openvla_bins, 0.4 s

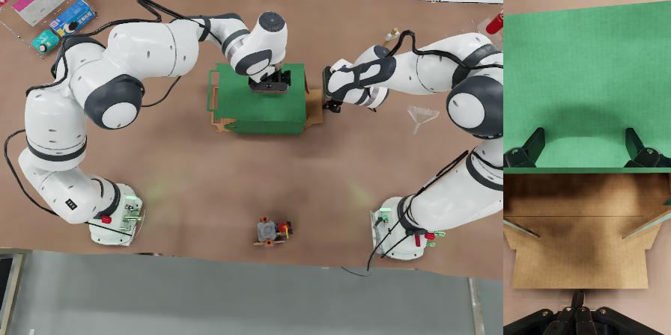R 307 -251 1210, -24 25 94, -1 -97 26, 0. L 67 -296 1107, 4 24 97, -100 -3 5, 91. Camera 1114, 1 -26 -96

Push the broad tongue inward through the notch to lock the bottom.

123 126 121 127 124 129 0 128 128 128 128 129 128 255
